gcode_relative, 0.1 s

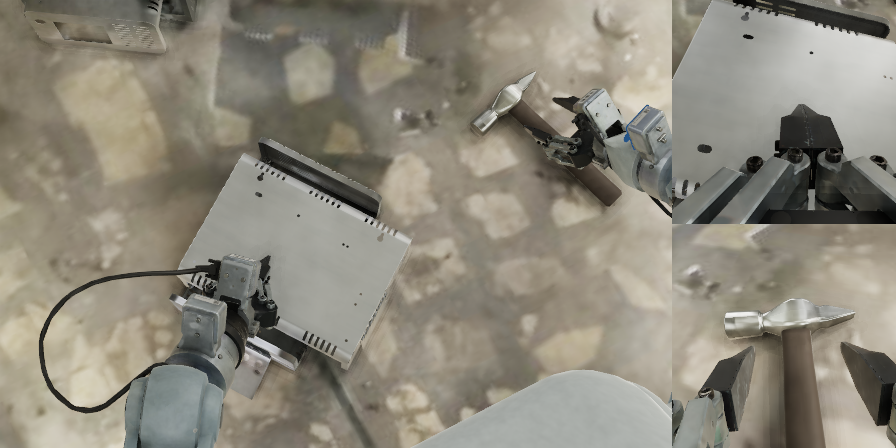R 414 -416 69, 72 22 -66, 29 -96 0, 58. L 384 22 154, 48 -54 -69, -67 -74 11, 0. Camera 115 61 1434, 21 -10 -97, -45 -89 0

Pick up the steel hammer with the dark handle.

T1 G91 G1 X-0.5 Y-0.2 Z-1.1 A0.0 B0.0 C0.0 S57.8
T2 G91 G1 X0.8 Y1.2 Z-0.8 A0.1 B-0.1 C-0.1 S0.0
